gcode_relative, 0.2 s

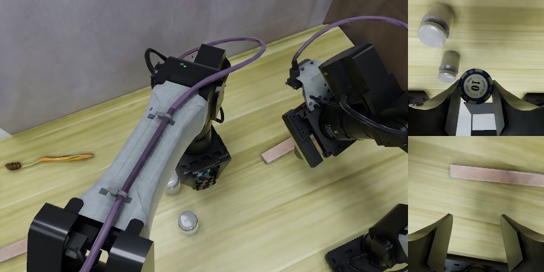R 218 -212 122, 47 10 -88, 21 -98 1, 64. L 244 0 104, -1 1 -100, 2 -100 -1, 40. Camera 56 80 702, 40 -18 -90, -41 -91 0

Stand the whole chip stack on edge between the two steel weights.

T1 G91 G1 X0.0 Y0.0 Z0.0 A0.0 B0.0 C0.0 S63.8
T2 G91 G1 X0.8 Y8.4 Z-2.2 A0.0 B3.3 C0.1 S19.7
